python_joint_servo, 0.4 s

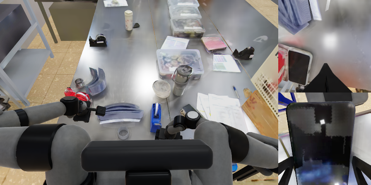R joints -14 66 -44 -125 -46 -32 -75, 268 -148 13, -17 4 -98, 24 97 0, 89. L joints -56 75 -76 -122 -7 38 -47, 372 274 117, 16 4 -99, -99 1 -16, 0. Camera -82 19 851, 65 -2 -76, -1 -100 2
right.servo_j([-0.253, 1.146, -0.773, -2.188, -0.811, -0.561, -1.316])
right.gripper.move(0.089)
left.servo_j([-0.981, 1.304, -1.333, -2.134, -0.121, 0.658, -0.815])
left.gripper.move(0.000)

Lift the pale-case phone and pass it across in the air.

right.servo_j([-0.253, 1.145, -0.771, -2.184, -0.810, -0.568, -1.316])
right.gripper.move(0.040)
left.servo_j([-0.953, 1.303, -1.307, -2.067, -0.142, 0.606, -0.778])
